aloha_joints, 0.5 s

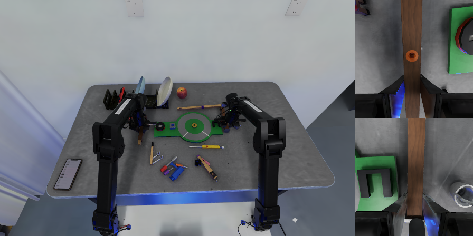R joints 4 129 106 -55 -1 7, 480 -264 22, 17 2 -99, -5 -100 -3, 20. L joints -10 134 118 -74 -1 -6, 444 216 43, -1 0 -100, -8 -100 0, 20. Camera -106 49 832, 63 -3 -78, -4 -100 1
[-0.179, 2.330, 2.054, -1.294, -0.012, -0.103, 0.22, 0.076, 2.260, 1.852, -0.968, -0.011, 0.127, 0.22]

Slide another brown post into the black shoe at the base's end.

[-0.179, 2.330, 2.054, -1.294, -0.012, -0.103, 0.00, 0.069, 2.141, 1.757, -1.005, 0.000, 0.117, 0.00]
